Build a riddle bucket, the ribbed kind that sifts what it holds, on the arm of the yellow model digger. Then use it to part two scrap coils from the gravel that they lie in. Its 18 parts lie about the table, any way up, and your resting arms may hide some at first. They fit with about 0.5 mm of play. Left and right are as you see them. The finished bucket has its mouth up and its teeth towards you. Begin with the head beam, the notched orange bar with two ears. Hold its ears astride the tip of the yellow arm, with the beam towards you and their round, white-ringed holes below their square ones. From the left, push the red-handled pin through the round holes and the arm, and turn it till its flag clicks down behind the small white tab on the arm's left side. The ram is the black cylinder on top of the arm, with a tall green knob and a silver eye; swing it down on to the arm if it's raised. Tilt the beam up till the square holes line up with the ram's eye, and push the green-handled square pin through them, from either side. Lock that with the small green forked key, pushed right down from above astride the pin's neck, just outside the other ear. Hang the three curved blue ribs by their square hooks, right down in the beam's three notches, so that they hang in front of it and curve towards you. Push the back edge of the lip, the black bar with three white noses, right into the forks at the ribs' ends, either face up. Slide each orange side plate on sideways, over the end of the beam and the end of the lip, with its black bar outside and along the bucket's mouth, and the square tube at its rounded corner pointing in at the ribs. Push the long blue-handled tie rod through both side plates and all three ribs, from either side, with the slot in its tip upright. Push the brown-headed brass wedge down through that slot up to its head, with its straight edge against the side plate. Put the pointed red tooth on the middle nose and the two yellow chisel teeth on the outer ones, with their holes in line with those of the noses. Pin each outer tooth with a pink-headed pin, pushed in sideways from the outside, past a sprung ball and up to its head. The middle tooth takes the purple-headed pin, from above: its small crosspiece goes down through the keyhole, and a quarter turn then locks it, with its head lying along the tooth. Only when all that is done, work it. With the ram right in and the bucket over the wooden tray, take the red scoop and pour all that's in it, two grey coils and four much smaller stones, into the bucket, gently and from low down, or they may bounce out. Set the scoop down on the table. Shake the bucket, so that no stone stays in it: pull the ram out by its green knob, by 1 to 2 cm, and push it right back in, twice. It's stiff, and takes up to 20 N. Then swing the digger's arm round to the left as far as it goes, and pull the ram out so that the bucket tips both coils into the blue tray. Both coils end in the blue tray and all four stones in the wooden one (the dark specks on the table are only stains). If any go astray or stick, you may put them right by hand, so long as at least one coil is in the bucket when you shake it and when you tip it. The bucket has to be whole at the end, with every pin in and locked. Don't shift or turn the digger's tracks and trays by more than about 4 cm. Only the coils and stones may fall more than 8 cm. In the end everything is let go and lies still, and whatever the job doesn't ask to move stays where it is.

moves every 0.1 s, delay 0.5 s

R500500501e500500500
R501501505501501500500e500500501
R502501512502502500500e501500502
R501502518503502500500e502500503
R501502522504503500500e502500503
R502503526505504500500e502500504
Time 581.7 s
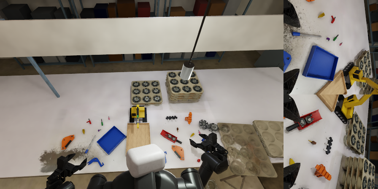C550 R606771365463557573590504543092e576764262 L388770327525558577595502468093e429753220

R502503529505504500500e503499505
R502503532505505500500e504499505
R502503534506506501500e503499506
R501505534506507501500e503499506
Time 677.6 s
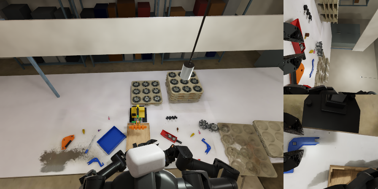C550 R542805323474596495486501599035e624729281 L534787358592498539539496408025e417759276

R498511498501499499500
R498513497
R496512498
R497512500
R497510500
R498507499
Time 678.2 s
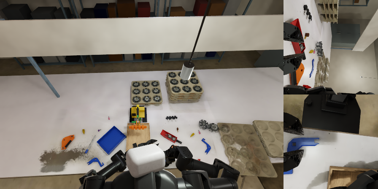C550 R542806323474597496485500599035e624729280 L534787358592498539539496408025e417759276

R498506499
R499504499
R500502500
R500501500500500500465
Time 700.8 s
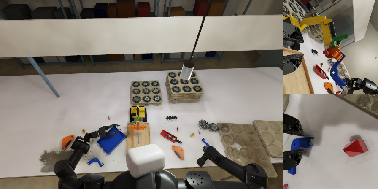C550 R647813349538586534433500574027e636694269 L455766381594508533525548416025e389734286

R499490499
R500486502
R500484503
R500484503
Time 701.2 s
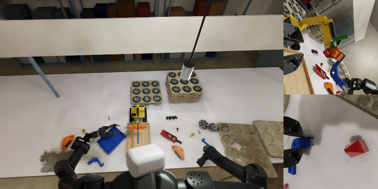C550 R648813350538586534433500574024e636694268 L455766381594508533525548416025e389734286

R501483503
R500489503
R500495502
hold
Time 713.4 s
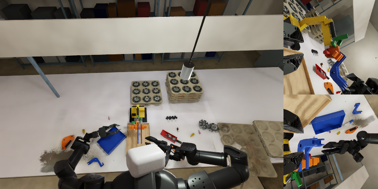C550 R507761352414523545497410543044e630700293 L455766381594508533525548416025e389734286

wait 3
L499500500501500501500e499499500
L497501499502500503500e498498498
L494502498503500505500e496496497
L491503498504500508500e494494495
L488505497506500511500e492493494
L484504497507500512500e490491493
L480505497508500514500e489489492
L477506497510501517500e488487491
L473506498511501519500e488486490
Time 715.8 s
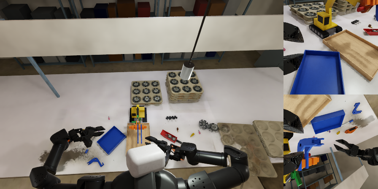C550 R507761352413523545498409542044e630700293 L417776379560566545457574448025e376715274

L463476510509504520500e496482495
L468476509508504517500e497484496
L473478508506504515500e498486498
L479482507504503512500e499488499
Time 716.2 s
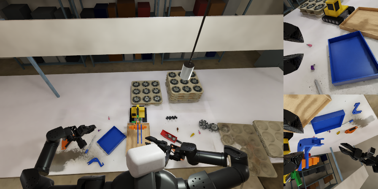C550 R507761352413523545498409542044e630700293 L397772382537576553429560463025e373706271

L486485506504502509500e499491499
L491491503502501506500e499495498
L497496501e500497499
hold
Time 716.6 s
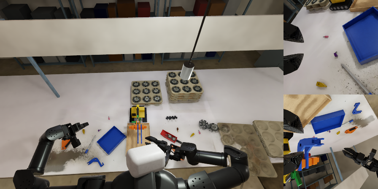C550 R507761352413523545498409542044e630700293 L382763386519578560413541474025e371700269

hold
hold
hold
L500502498500502501500e500499500
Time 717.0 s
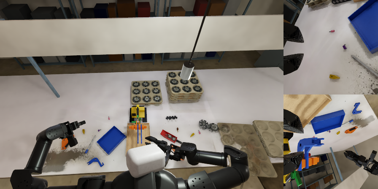C550 R507761352413523544498409542044e630700293 L377758387512577562408533477025e371697269

L502510493498505504500e500497499
L506522484496509508500e499495498
L509533475493514511500e499492497
L512542466491519514500e500493499
L515547459489523515500e500491500
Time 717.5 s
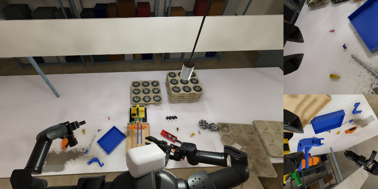C550 R507761352413523544498409542044e630700293 L377758387512577562408532478025e371696268

L515550450486526516500e500490501
L518551444485528515500e501489504
L518548440484530514500e501488507
L517545436482531512500e502489509
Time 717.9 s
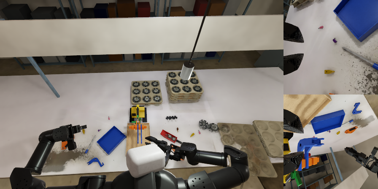C550 R507761352413523544498409542044e630700293 L379768381510582556402519491025e371693268

L516539437482530510500e502490511
L515531442484527508500e503492511
L513526446485524507500e503494511
L510520454487520505500e502496510
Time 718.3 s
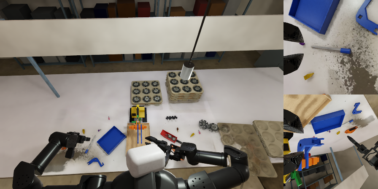C550 R507761352413523544498409542044e630700293 L385787362508593536404498527025e371689269

L508513466490515503500e502497508
L504507479494509502500e501498505
L502503491498504501500e501499502
L500501497
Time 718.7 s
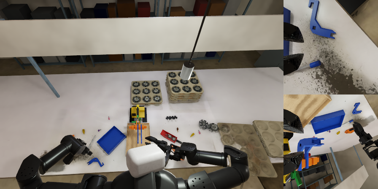C550 R507761352413523544498409542044e630700293 L391801338504599511423497564025e372685273

hold
hold
hold
hold
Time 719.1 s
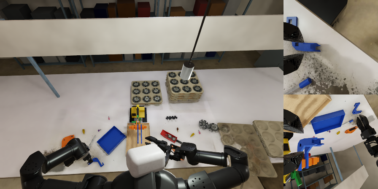C550 R507761352413523544498409542044e630700293 L394806327501600499436502577025e372684275

L500506500500500500512
L500512500500500501512
L499513499500500501509
L500512499500500500506
L499512499
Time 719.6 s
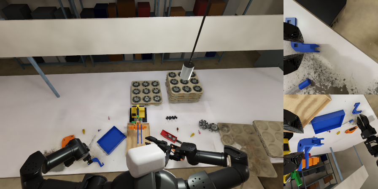C550 R507761352413523544498409542044e630700293 L394806326501600499436502577025e372684276

L499510499
L499507499
L499506499
L499504500
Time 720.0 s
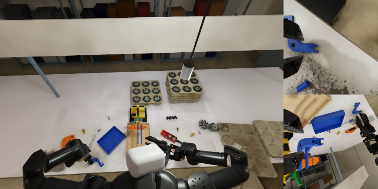C550 R507761352413523544498409542044e630700293 L394810327501600499437501577036e373685278

L500501500
L500500500500500500462
L500500500500500500462
L500499498499499500470
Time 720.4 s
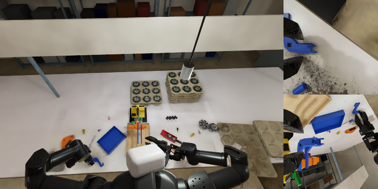C550 R507761352413523544498409542044e630700293 L394814326501600499437501577039e373686280

L500500498500499500477
L499500499500500500477
L500500499500500500477e501500503
L500494500
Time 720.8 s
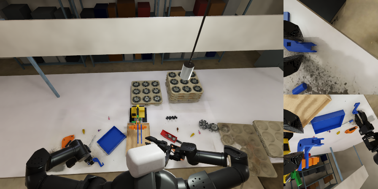C550 R507761352413523544498409542044e630700293 L394814327501600499437501578028e373686280

L499488500
L500486500
L501486500
L501486500
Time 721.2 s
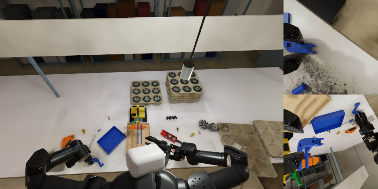C550 R507761352413523544498409542044e630700293 L394814326501600499437501577024e373686280

L500485501
L500491500
L500497500e499504496
hold
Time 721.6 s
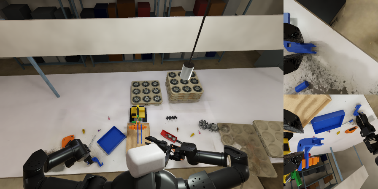C550 R507761352413523544498409542044e630700293 L394809326500600499437501577024e373684277

hold
hold
hold
hold
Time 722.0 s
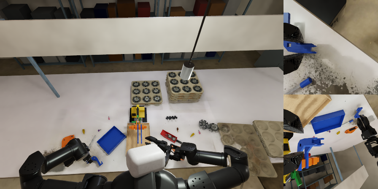C550 R507761352413523544498409542044e630700293 L394805326500600499437501577024e372683275

hold
L500499500500499500490e500500501
L502499500500496498490e500501498
L505498500500491496490e499504495
L508497501500487493490e498507491
L513495503499484490490e497510489
L520493506499482487490e497513489
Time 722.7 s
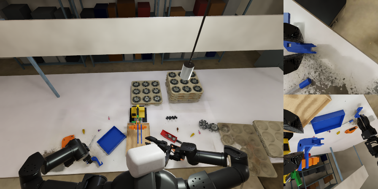C550 R507761352413523544498409542044e630700293 L394805326501600499436501577024e372685274

L528490511500480485490e498516489
L536486515500480482490e499518491
L543481520499481480490e499522493
L549475525499482478490e501525498
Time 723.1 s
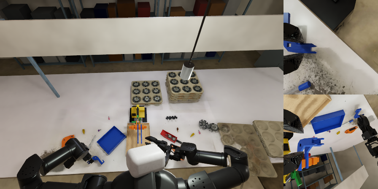C550 R507761352413523544498409542044e630700293 L398804326509600499427507568024e371686272

L556467530500485476490e502523503
L556460533500487475490e503522506
L557453533499489474490e505522511
L555448532499492475490e506519515
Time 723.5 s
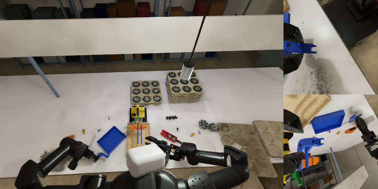C550 R507761352413523544498409542044e630700293 L411799331532595504415527546024e371692268

L552444529499495477490e506516518
L546443526499497479490e507513519
L540445522500499481490e507510519
L533450518500500484490e506507518
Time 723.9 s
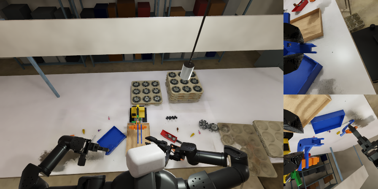C550 R507761352413523544498409542044e630700293 L434784342561578512422556528024e372702269

L525458513499501487490e506505516
L517469509499501491490e504503512
L510482505500500495490e502501506
L504494502e501500502
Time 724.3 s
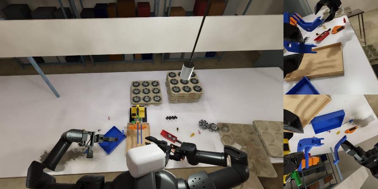C550 R507761352413523544498409542044e630700293 L454761354582555516443579523024e374708275

hold
hold
hold
hold
